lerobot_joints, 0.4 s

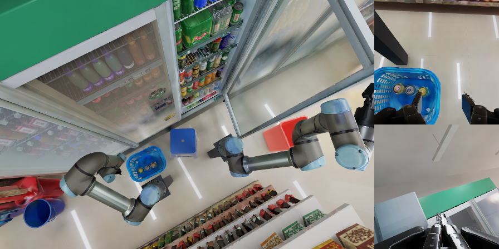R joints 161 -134 60 -238 -149 73, -23 -672 1838, 70 -60 39, -43 -79 -44, 0. L joints 112 -33 123 -161 -83 22, 270 605 677, -35 0 -94, -1 100 0, 61. Camera 49 18 2397, 18 -10 -98, -50 -87 0
{"right_j1.pos": 161.0, "right_j2.pos": -134.1, "right_j3.pos": 60.2, "right_j4.pos": -237.8, "right_j5.pos": -149.4, "right_j6.pos": 73.1, "right_grip.pos": 0, "left_j1.pos": 112.5, "left_j2.pos": -33.4, "left_j3.pos": 123.0, "left_j4.pos": -161.4, "left_j5.pos": -83.1, "left_j6.pos": 21.7, "left_grip.pos": 69}

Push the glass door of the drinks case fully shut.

{"right_j1.pos": 160.4, "right_j2.pos": -134.3, "right_j3.pos": 65.0, "right_j4.pos": -238.0, "right_j5.pos": -149.6, "right_j6.pos": 77.7, "right_grip.pos": 0, "left_j1.pos": 112.5, "left_j2.pos": -33.4, "left_j3.pos": 123.0, "left_j4.pos": -161.4, "left_j5.pos": -83.1, "left_j6.pos": 21.7, "left_grip.pos": 69}
